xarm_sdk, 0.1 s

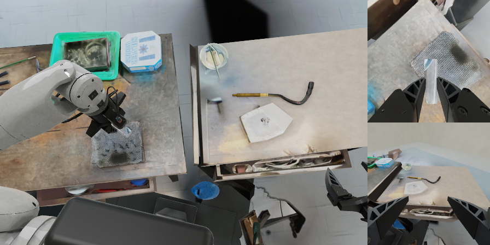R 257 -409 203, 75 32 -58, 39 -92 0, 89. L 269 214 72, -8 -16 -98, -93 37 2, 25. Camera 109 -31 874, 26 6 -96, 23 -97 0
right.set_servo_cartesian([256.8, -408.8, 203.5, -179.8, -54.8, 22.7])
right.set_gripper_position(844)
left.set_servo_cartesian([269.1, 214.3, 71.8, 179.1, -10.3, -111.6])
left.set_gripper_position(237)

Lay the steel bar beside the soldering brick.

left.set_servo_cartesian([285.5, 142.3, 77.6, 180.2, -10.1, -130.2])
left.set_gripper_position(0)
